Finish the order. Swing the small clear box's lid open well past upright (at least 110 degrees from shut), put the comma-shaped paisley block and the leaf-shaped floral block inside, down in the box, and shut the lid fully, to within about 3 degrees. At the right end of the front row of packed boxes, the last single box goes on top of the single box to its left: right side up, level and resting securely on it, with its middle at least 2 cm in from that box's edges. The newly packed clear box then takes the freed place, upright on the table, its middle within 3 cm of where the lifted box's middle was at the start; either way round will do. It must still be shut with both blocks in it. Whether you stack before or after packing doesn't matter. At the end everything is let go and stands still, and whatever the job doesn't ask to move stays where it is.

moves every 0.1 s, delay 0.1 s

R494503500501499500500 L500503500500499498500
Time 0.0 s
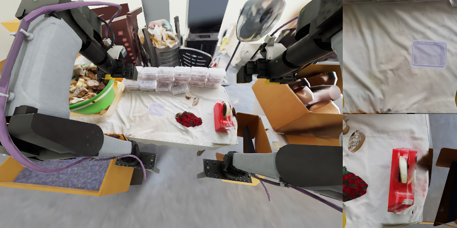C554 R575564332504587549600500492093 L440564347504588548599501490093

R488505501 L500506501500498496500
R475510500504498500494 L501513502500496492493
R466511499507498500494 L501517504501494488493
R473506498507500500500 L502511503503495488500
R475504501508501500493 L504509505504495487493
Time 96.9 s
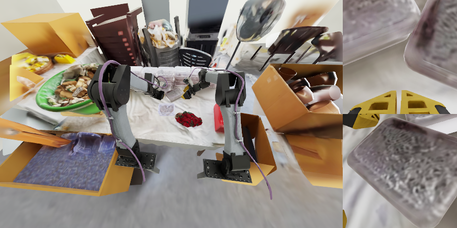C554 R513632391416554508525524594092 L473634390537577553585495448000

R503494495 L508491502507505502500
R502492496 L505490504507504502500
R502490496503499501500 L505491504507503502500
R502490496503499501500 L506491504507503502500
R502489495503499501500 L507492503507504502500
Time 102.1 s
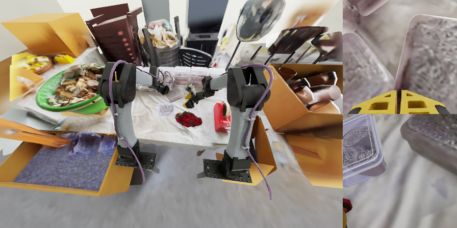C554 R515631369416553509526524594092 L486628399549571550567505426000

R496497499 L499522494492504500500
R496497502 L498523492492503499500
R497497502 L497524491492502499500
R497498501 L497523491493501499500
R497498501 L497523492493501500500
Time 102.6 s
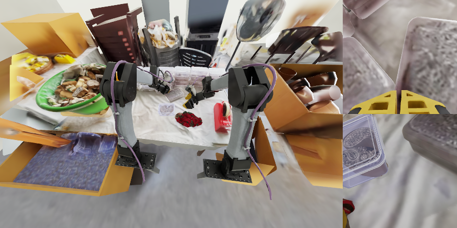C554 R515630369416553511527524593092 L486628400550572548565505425000

R498498501 L497523492493501500500
L497520492494501500500
L498514493495501500500
L498514493495500501500
L498514493495500502500
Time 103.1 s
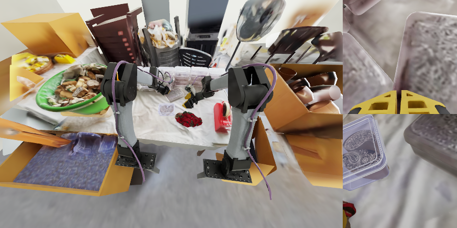C554 R514630369416553511527524593092 L486630400552572546564502424000

L498514494495500502500
L498514494496499502500
L498514494496499502500
L498514493496499502500
L498514493496499503500
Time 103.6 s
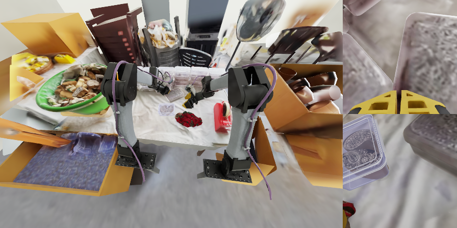C554 R514630369416553511527524593092 L486630400553571546564502423000

R505497505 L497513493496498502500
R510495509 L496514492497497501500
R514491519500501500500 L494513491498495500500
R516491526 L492513489500494498500
R513498529498502500500 L491513487499492498500
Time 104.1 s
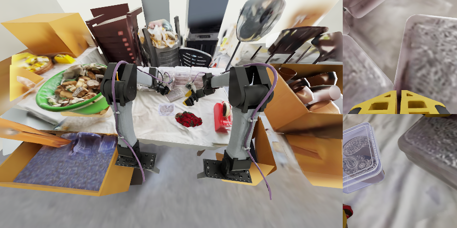C554 R515625373416553513527520594092 L486630400555569548564502423000

R507508528494501500500 L489512487499491498500
R497516525492500500500 L488512486498490498500
R492517526491500500500 L486512485497490498500
R488517526492501500500 L485511485497489497500
R485516526492501500500 L484511485497489497500
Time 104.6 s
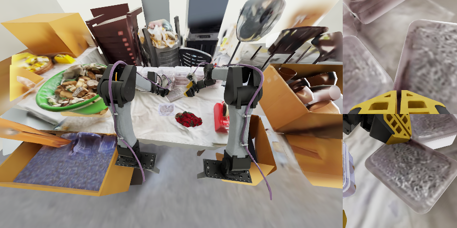C554 R517619389417552517529516594092 L486629399556560556568504427000

R481518525491501500500 L484511485496489498500
R480521525491502500500 L485511486496490498500
R478525521490502500500 L486511488495491499500
R476528517490502500500 L487511489494492501500
R483528510491502499500 L488511490493493502500
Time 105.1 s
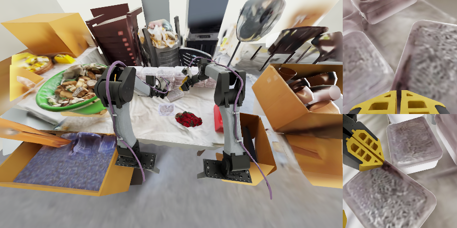C554 R509617401416552517530516594092 L484629398556555562573503431000

R483530505491502499500 L488512489492494502500
R484530503492502499500 L488512489492494503500
R487528504493502499500 L488512489492494503500
R489530503495502499500 L489511490493495503500
R491531503495502500500 L492511492494496502500
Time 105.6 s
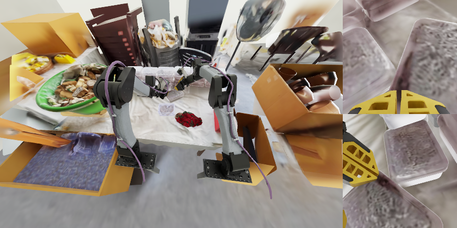C554 R501620403417553516531520593092 L483629397555555563574502433000

R492533503496501500500 L493511493495497502500
R494534502496501500500 L494511493495498502500
R495534501496501499500 L494511493495498502500
R495536500495501499500 L494511493495498502500
R495536500495500499500 L494511493495498502500
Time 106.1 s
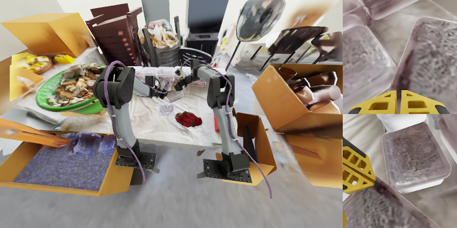C554 R498621404417552517532520593092 L483629397554556563575501434000

R495535500496500499500 L494511493495498502500
R495536500495500499500 L494511493495498502500
R496534501496500499500 L494511493495498502500
R497532500496500499500 L494511493495498502500
R498530500496500499500 L494511493495498502500
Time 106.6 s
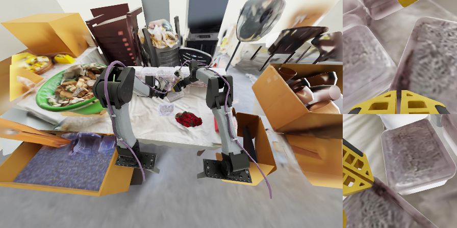C554 R497624404417553517531520593092 L483629397554556563575501434000

R499528501496501499500 L494511494495498502500
R500527501496501500500 L494511493495498502500
R500527500496500500500 L494511493495498502500
R500528499496500499500 L494511493495498502500
R500526498496500499500 L494511493495498502500
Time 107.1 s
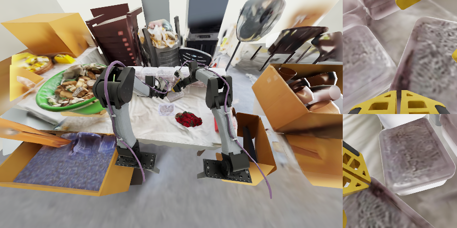C554 R497625404417553517532521592092 L483629397554556563575501434000

R500517499 L494511493495498502500
R500506500 L494511493495498502500
R499499501 L494511493495498502500
R499497501 L494511493495498502500
R500498500 L494511493495498502500
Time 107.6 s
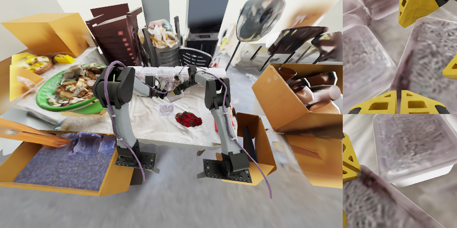C554 R497631404417554515532524592092 L483629397554556563575501434000

R500498500 L494511493495498502500
L494511493495498502500
L494511493495498502500
L494511493495498502500
L494511493495498502500
R500498500 L494511494495498502500
L494511493495498502500
L494511493495498502500
L494511494495498502500
L494511493495498502500
L494511493495498502500
L494511493495498502500
L494511493495498502500
R499498498 L494511493495498502500
R499498497 L494511493495498502500
R497497495 L494511493495498502500
R496491494 L494511493495498502500
R500490492501499500500 L494511493495498502500
R503490491502498500500 L494511493495498502500
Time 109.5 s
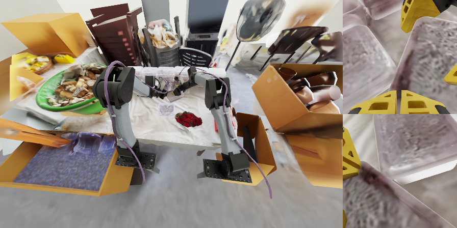C554 R496633402417554515533525591092 L483629397554556563575501434000

R505490489502496501500 L494511494495498502500
R506490486501494501500 L494511494495498502500
R506490484501493502500 L495511494495498502500
R505490481500493502500 L495511494495498502500
R505491479499492503500 L495511494495498502500
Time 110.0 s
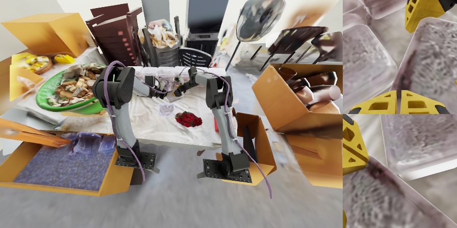C554 R497633400417554513530522593092 L482629397554556563575501434000

R505491478499492504500 L495511494495498502500
R504491477498492505500 L495511494496498502500
R504491475498492505500 L495511494496498502500
R503491476497492505500 L496511494496498502500
R502491476497492505500 L496511495495498502500
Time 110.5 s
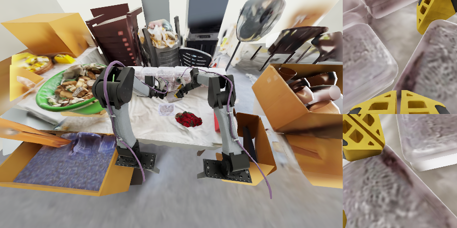C554 R500633396415552509523521595092 L482629396554556563575501434000

R501491475497492506500 L497511495495498502500
R501491475497493507500 L497511495495498502500
R500491477496494506500 L497511495496499502500
R499491479496494506500 L497511495496499502500
R499490480497494506500 L497511495496499502500
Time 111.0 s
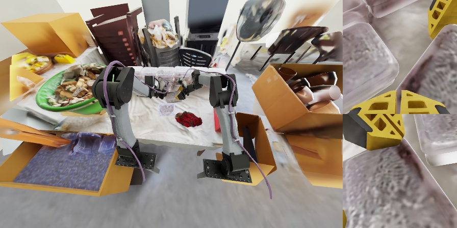C554 R501632391413549504517521596093 L482629396554556563576501435000

R499490479496494506500 L498511495496499502500
R499491479496494506500 L498511495496499502500
R498491480496495506500 L498511495496499502500
R498490483496496506500 L498511495496499502500
R498490486496497505500 L498510495496499502500
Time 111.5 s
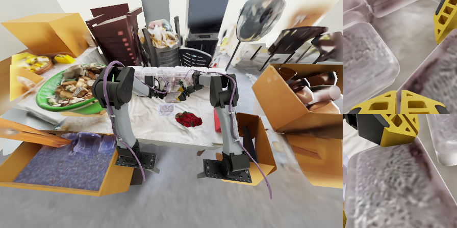C554 R501633388411546500512522597093 L482629396553556563576501435000

R499490489496497504500 L498511495496499502500
R499490489496498503500 L498511495496499502500
R499489490496498503500 L498511495496499502500
R499490493498499503500 L498511495496499502500
R499491496 L499511494496499502500
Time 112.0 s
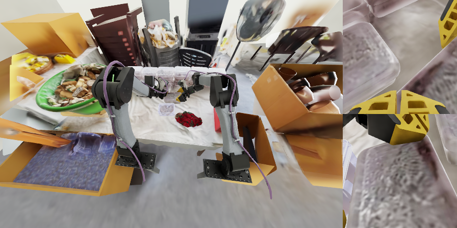C554 R501632386411545497510525596093 L481629396553556563576501435000

R499492498 L499511495496499502500
R499493501 L499511494496499502500
R499494502 L499511495496499502500
R500496502 L499511494496499502500
R500498502 L499511494496499502500
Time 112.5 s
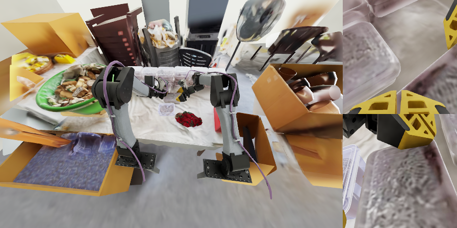C554 R501630384410543496508526596093 L481629397553556563576501435000

R500501502 L499511494496499502500
R500503502 L499510495496499502500
R500503502 L499510495496499502500
R500502502 L499511494496499502500
R500502502 L499510495496499502500
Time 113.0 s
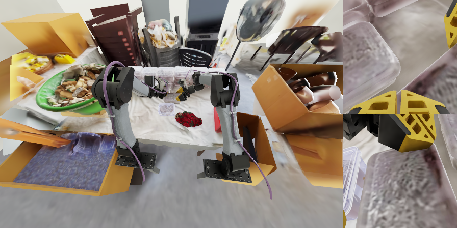C554 R501630385409542497508525596093 L481629397553556563576501435000

R501502501 L499510495496500502500
R500502501 L499510495496499502500
R500502501 L499510494496499502500
R501502501 L499510495496499502500
R501502501 L499511495496500502500
L499510495496500502500
R500502501 L499510494496499502500
L499510495496499502500
L500508495496500502500
L502506495496500502500
L503501495496500502500
L504496495496500502500
L501491496495499502500
L500487498496498502500
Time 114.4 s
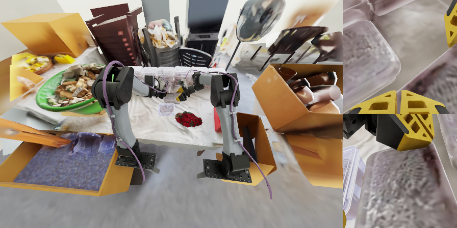C554 R501630385410543497509525596093 L481629396552558563577501436000

L492486501495494502500
L485486504494490503500
L480489507494487504500
L477492509495486504500
L476497511495485505500
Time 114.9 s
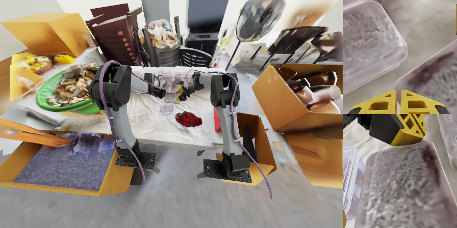C554 R501630385410543497509525596093 L476631394543569559582497443000

L481492518499486503500
L491490524502487502500
L497492527504488502500
L502490528506491501500
L505487529508494499500
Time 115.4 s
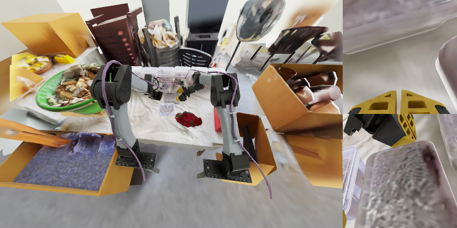C554 R501630385410543497509525596093 L467639392524581553592498461000

L511481530510497498500
L513478532512500497500
L515478532512501496500
L515479532511502496500
L515479532511502496500
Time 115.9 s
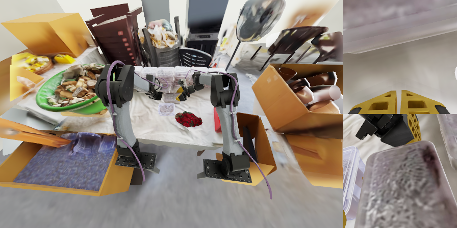C554 R501630385410543497509525596093 L466642395519583553594500466000

L516479531511502496500
L516479530510502496500
L516479529510502496500
L516479528510502496500
L515479526510503496500
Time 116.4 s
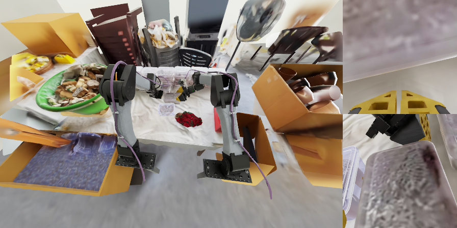C554 R501630385410543497509525596093 L466642399519582554594500466000

L515479524510503496500
L515479523510503496500
L514479522510503496500
L514479521510503496500
L515479521510503496500
L514479521510503496500
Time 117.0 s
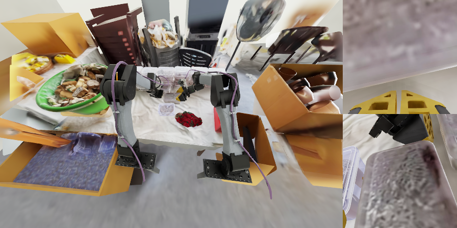C554 R501630385410543497509525596093 L467642400519582554594500466000

L513479520510502496500
L510481517509502497500
L507485513507501497500
L504490509505501498500
L502491507504500499500
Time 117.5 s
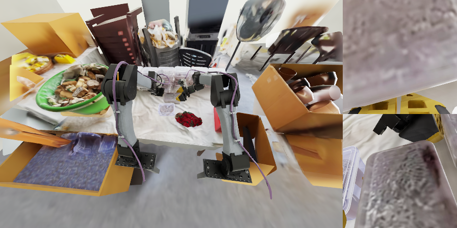C554 R501630385410543497509525596093 L470639404522579558593500464000

L501493505503500499500
L500495503
L500496502
L499497501
L499498501
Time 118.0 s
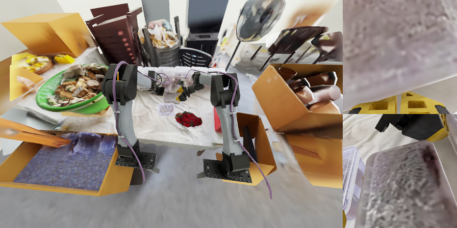C554 R501630385410543497509525596093 L470637405523577560593500464000

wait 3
L496498496
L493498493
L490495487
R500501500501499500500 L488492480501502500500
R500503499503498500500 L480485472502506499500
R500504499505497501500 L474479468504510498500
R501504498506497501500 L474479470505511497500
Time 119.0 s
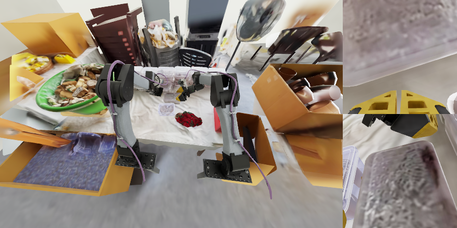C554 R501630385410543497508524597093 L467634401525575561593499463000

R500505497507497501500 L478480467505514497500
R499505495507497501500 L484483463505516497500
R500506493505497501500 L489487461503517497500
R499502492505498501500 L490487457504517496500
R498498492505498501500 L492488454504518496500
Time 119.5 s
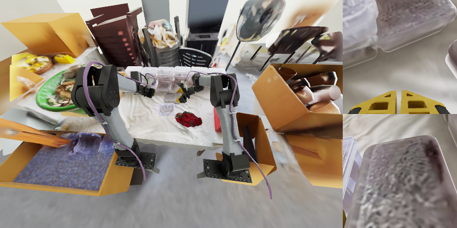C554 R501633385410543497505518598093 L456625391536568564588499452000

R497495491504499501500 L494492452502517496500
R498489494506499501500 L497492450502518496500
R498486496508499501500 L499494447502518495500
R498486496508499500500 L501498446501517495500
R498486497509499500500 L504499446500517495500
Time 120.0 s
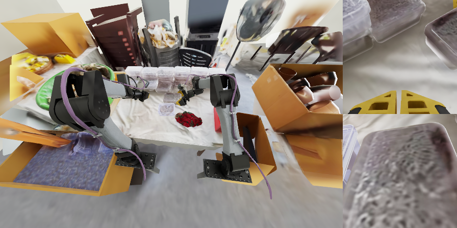C554 R500637382409542498505515599093 L451617378548561563579502439000

R499487498509499500500 L508501449500517495500
R499487498510499500500 L510503451499516495500
R499486499509500499500 L510505455499514494500
R499485499508500499500 L510506464497511495500
R499483500508500499500 L511507467497509495500
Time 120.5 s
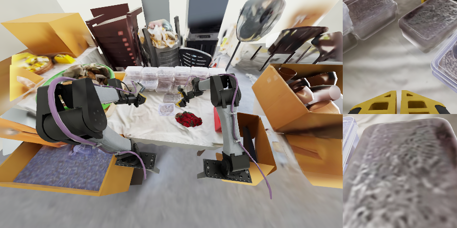C554 R500639381409542499504510599093 L449614366558556559569504428000

R499483501508500500500 L511507470497508495500
R500483500507500500500 L510507470497507495500
R500483501507500500500 L509507472496506495500
R500482501507500500500 L509507473496506495500
R500482501507500500500 L510506473496506495500
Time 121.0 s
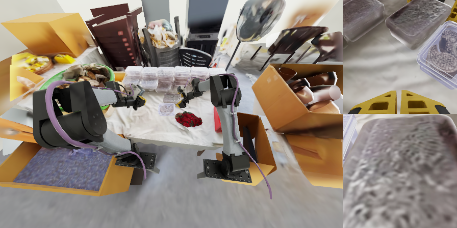C554 R500640381410543501504507600093 L450614360562555556564506424000

R500482501507500500500 L509507473496505494500
R500481501507500500500 L509507475496505494500
R500480501506500500500 L509507479495504495500
R501480501505500500500 L509506482495503495500
R501480500505500500500 L508506483495502495500
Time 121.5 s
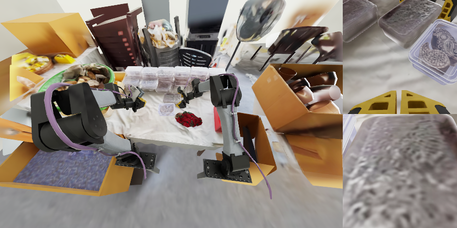C554 R500641381409542502504505600093 L451614357564554555562506422000

R501480501505500499500 L508506484495502495500
R500482501505500500500 L508506484495502495500
R500487501504500500500 L507506486496502496500
R500496499 L504503491497501497500
R500503499 L502501496
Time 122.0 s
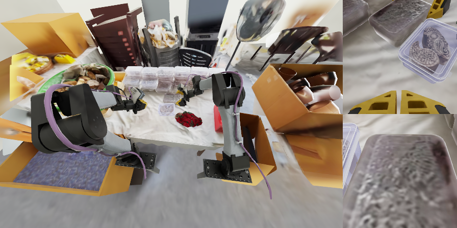C554 R500635382409542504504499600093 L453615354567553552561501420000

R500505499
R500504499
R500504499
R500504499
R500504499
R500504500
R500504499
R500503500
R500503500
R500503500
R500503500
R500503500
R500503500
R500503500
R500503500
R500502500
R500502500
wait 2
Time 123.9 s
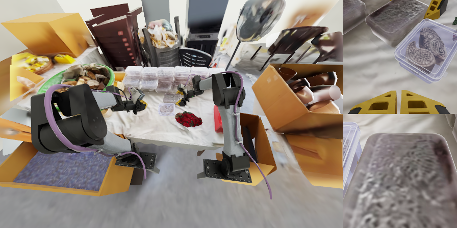C554 R500635382410543504504500600093 L453615353568553551560500420000

hold
hold
hold
R500499500500500500483
R500499500500500500483
R500499500500500500487
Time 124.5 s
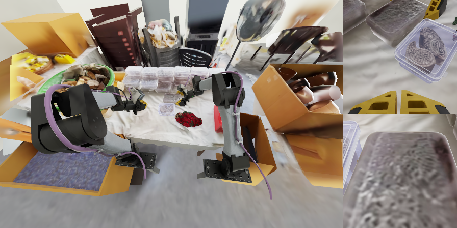C554 R500636382410543504504500600089 L453615353568553551560500420000

R500499500500500500487
R500499500500500500487
R500496501
R500494501
R500482503
R500471505
R499457507
R498446507
R498447506
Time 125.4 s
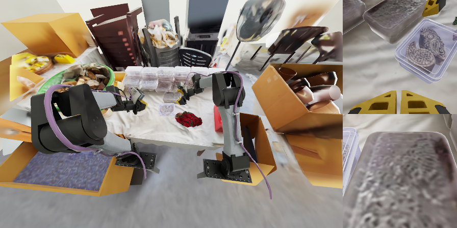C554 R500632383410544503505502600089 L453615353568553551560500420000

R498449504502499502490
R498458501503499502490
R499465499503499502490
R499471498504499502490
R499471499505499503490
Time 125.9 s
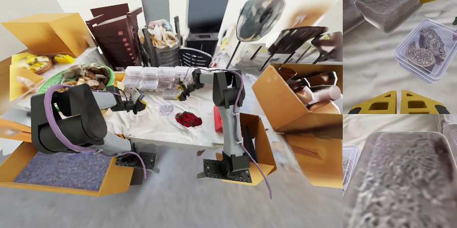C554 R500626385411545502505505600089 L453615353568553551560500420000

R498470501506499503490
R498470501506499503490
R498472501506499503490
R499476501505499503490
R499486501503499502490
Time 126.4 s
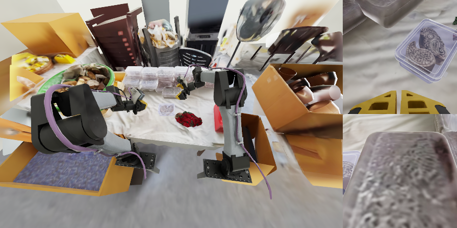C554 R500621385411545503504502600089 L453615353568553551560500420000

R499496500
hold
R499503499
R499503499
R500503500
